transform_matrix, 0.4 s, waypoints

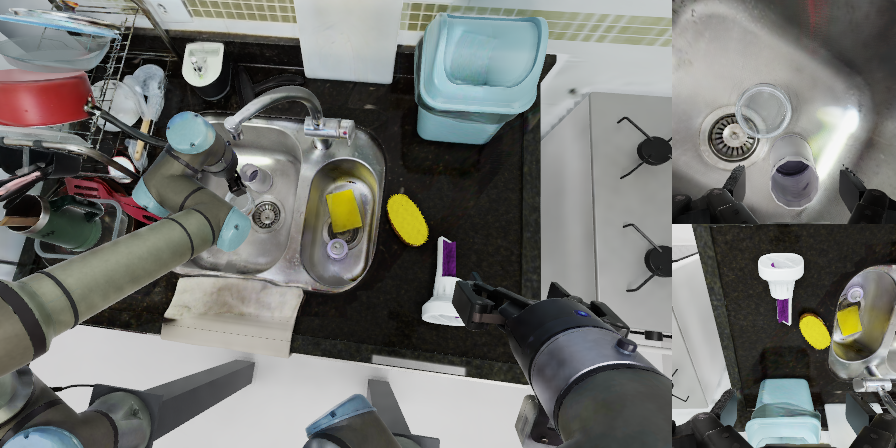R 364 -368 427, 46 -1 -89, 3 100 0, 87. L 623 166 -6, 14 7 -99, 84 51 16, 78. Camera 303 -196 887, 23 9 -97, 13 -99 -6
right matrix: -0.885 0.029 0.464 0.364 0.025 1.000 -0.014 -0.368 -0.464 -0.001 -0.886 0.427; gripper: 0.087
left matrix: -0.517 0.845 0.140 0.623 0.856 0.512 0.074 0.166 -0.009 0.158 -0.987 -0.006; gripper: 0.078

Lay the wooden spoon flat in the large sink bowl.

right matrix: -0.885 0.028 0.465 0.363 0.023 1.000 -0.015 -0.368 -0.465 -0.003 -0.885 0.428; gripper: 0.088
left matrix: -0.429 0.899 0.081 0.490 0.850 0.372 0.374 0.257 0.306 0.230 -0.924 0.107
